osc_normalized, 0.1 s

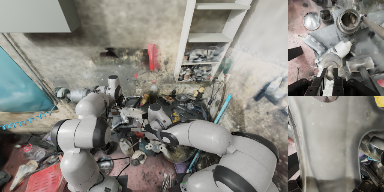R 346 -33 190, 0 1 -100, 36 -93 -1, 85. L 592 255 235, 0 2 -100, 95 -30 0, 17. Camera -57 32 1088, 67 0 -74, -3 -100 -2

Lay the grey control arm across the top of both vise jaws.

[0.001, -0.001, -0.028, -0.005, 0.004, -0.002, -0.86, 0.001, -0.001, -0.030, 0.000, 0.000, 0.000, 0.85]
